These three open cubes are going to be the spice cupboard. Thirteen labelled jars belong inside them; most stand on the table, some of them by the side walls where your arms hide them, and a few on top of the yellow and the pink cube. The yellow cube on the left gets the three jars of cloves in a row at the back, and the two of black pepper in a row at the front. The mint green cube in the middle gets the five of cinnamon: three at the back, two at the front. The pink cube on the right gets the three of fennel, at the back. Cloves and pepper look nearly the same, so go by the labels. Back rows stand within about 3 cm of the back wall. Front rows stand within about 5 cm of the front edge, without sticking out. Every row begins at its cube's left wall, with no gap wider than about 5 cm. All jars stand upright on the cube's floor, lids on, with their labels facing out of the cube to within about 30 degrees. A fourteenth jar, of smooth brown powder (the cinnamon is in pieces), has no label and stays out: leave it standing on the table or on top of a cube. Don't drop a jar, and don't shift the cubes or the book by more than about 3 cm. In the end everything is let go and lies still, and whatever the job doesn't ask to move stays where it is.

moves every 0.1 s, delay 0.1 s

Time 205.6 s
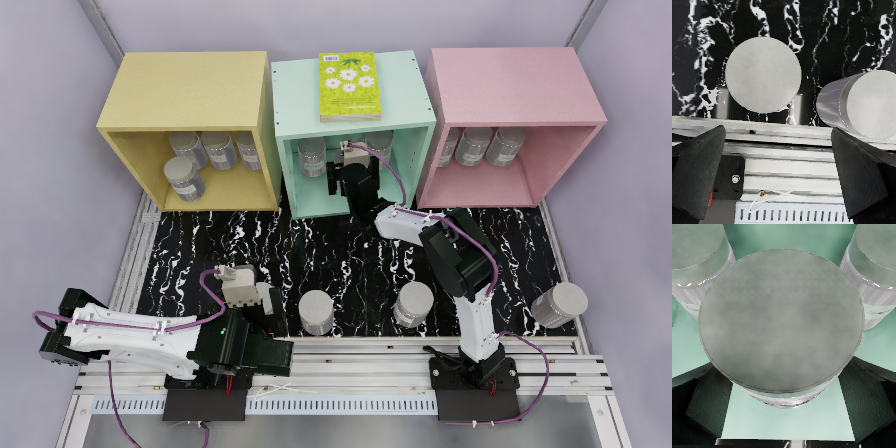C560 R503712416487529595599498515081 L454703312501565576599488509086

R502498518 L492527496501498507500
R503498515 L493524496501498506500
R504498514 L491521499501499507500
R503498513501502501490 L488518501502499508500
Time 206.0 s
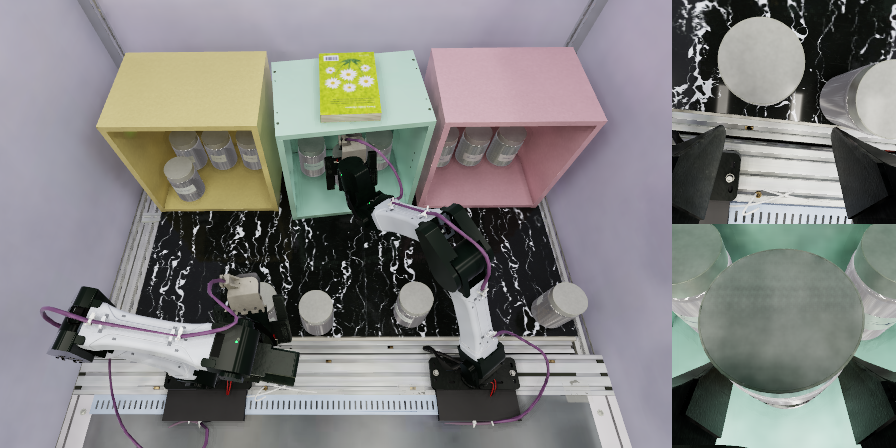C560 R502712419487529595599498514081 L455709310499565576599490510086

R503497512 L486516502502499509500
R504497512 L485516503502500510500
R505496512 L484516503502500510500
R505495513 L483515503503500511500
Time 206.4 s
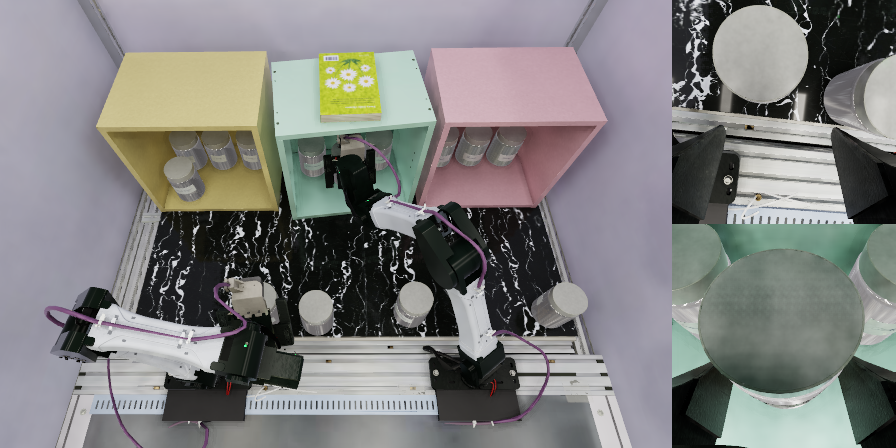C560 R501713421487530595599498514081 L455712310497565576599492511086

R505494511 L484512503503500510500
R506495509 L485509503503500509500
R506496506 L485507503502500508500
R505496506 L485506504502500507500
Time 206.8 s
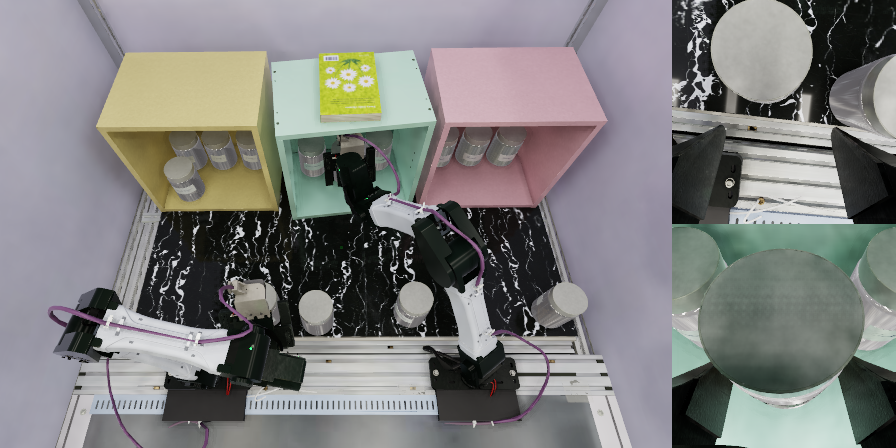C560 R501713423488529595599499513081 L455713309496565576599494511086

R505495506 L484505504502500507500
R505495506 L484505504502500508500
R505496505 L486504503502500507500
R504497504 L489501503502500505500
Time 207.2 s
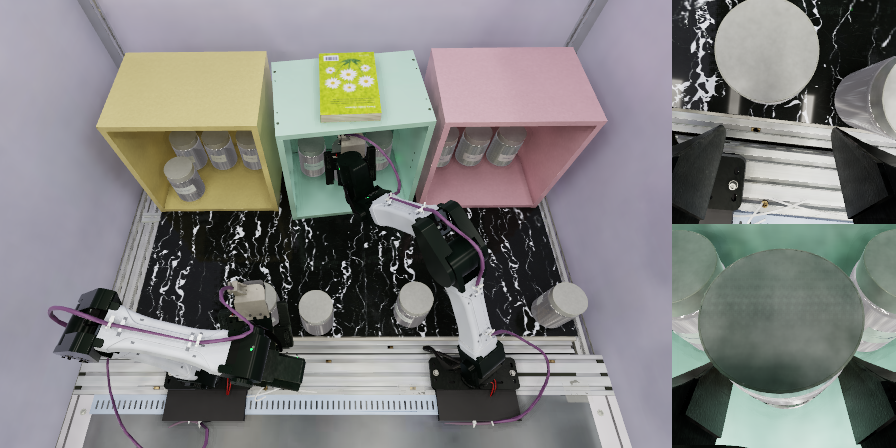C560 R502712424488529595599499513081 L453715310494565576599496511086

R501499501 L492499502502500504500
L495499502501500503500
R498499499 L498498501
R498499499
